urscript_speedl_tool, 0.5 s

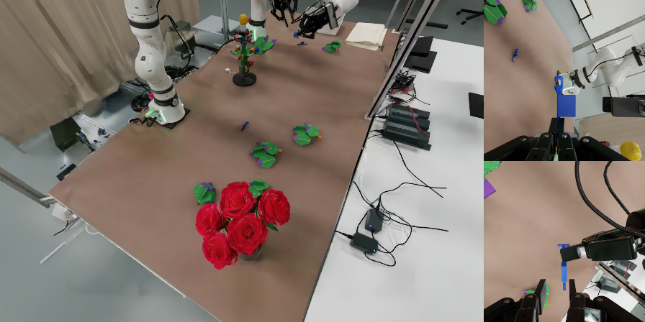R 223 474 1204, 45 86 -23, 89 -42 16, 31. L 269 538 1215, -86 33 -40, -44 -87 22, 3. Camera 866, -2 80 60, 100 3 0

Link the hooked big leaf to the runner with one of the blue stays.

speedl(in_tool([0.001, -0.001, -0.001, 0.00, 0.00, 0.00]), a=5) # right
rq_move(164) # right
speedl(in_tool([0.001, 0.000, 0.000, 0.00, 0.00, 0.00]), a=5) # left
rq_move(255) # left
